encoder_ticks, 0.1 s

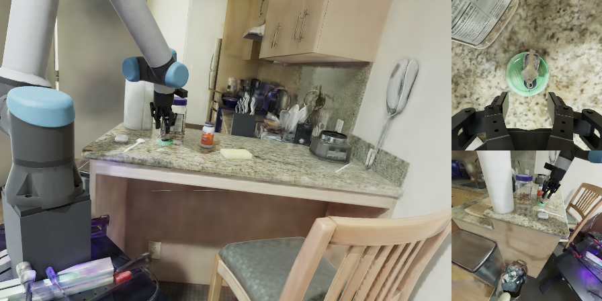R joints -176 -79 127 -148 -81 2, 475 207 74, 17 17 -97, 7 -99 -16, 46. Camera -202 -661 346, 75 59 -29, 65 -75 15
46,1149,3488,362,1127,2070,46

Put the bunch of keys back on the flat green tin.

33,1074,3469,459,1129,2057,85
